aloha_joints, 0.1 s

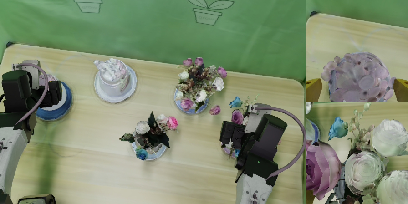R joints -15 70 47 -30 -8 -11, 319 -291 138, 62 -2 -78, -2 -100 1, 93. L joints 14 74 45 -15 1 0, 350 321 135, 69 17 -71, 25 -97 0, 80. Camera 15 -75 1081, 34 6 -94, 17 -99 0
[0.251, 1.296, 0.779, -0.269, 0.010, 0.004, 0.85, -0.269, 1.213, 0.816, -0.515, -0.142, -0.196, 0.99]

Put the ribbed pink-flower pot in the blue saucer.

[0.250, 1.311, 0.807, -0.309, 0.008, 0.001, 0.85, -0.273, 1.212, 0.845, -0.546, -0.145, -0.198, 1.00]
